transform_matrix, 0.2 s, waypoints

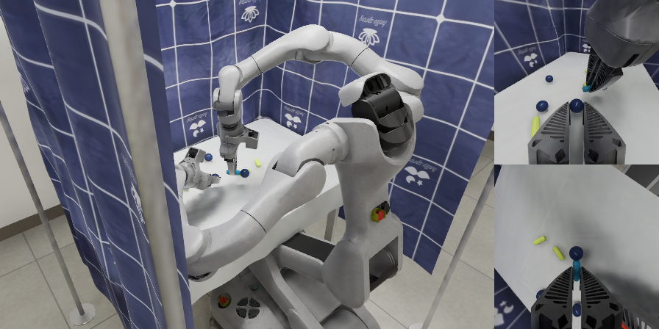R 452 57 72, 19 -18 -97, -63 73 -26, 16. L 465 138 67, 34 -74 -58, -91 -41 -1, 32. Camera -465 763 889, 63 -53 -56, -65 -76 0
right matrix: -0.753 -0.630 0.190 0.452 -0.658 0.732 -0.180 0.057 -0.026 -0.260 -0.965 0.072; gripper: 0.016
left matrix: 0.230 -0.912 0.340 0.465 -0.532 -0.410 -0.740 0.138 0.815 -0.011 -0.580 0.067; gripper: 0.032

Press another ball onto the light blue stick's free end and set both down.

right matrix: -0.669 -0.713 0.211 0.445 -0.743 0.649 -0.163 0.057 -0.020 -0.266 -0.964 0.067; gripper: 0.001
left matrix: 0.234 -0.909 0.345 0.434 -0.511 -0.417 -0.752 0.132 0.827 0.000 -0.562 0.056; gripper: 0.022
